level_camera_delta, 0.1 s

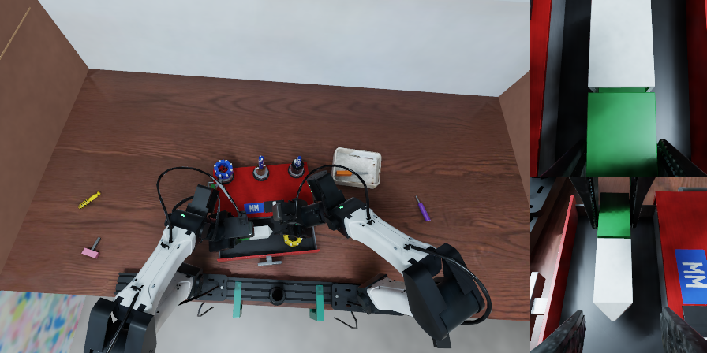R 46 818 189, -80 60 -9, -11 0 99, 44. L -69 857 169, 53 85 4, 12 -3 -99, 30. Camera 931, 1 92 38, 100 -1 0

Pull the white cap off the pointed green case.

R500500500500500500499 L505490507504500496470
